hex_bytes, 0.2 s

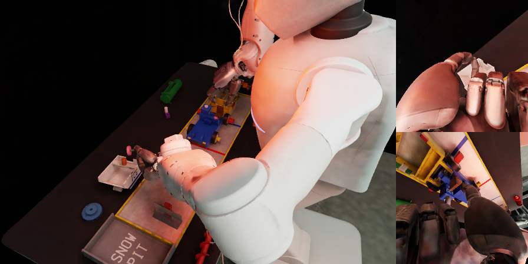R 92 638 865, -1 100 1, 90 1 -44, 38, tips -56 -69 198, -52 -117 199, -28 -77 96, -8 -81 90, 9 -89 81. L -190 606 567, -59 -4 80, 11 99 13, 3, tips -46 87 188, -46 98 189, -29 79 95, -10 81 92, 9 87 82. Camera 765, 0 68 73, 100 0 0

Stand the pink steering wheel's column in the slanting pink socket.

8008008008008008009138008008008008008008008008008008008008008008008DB87C9157E695C9C0FFF800800800800800800800800800800800800800800800
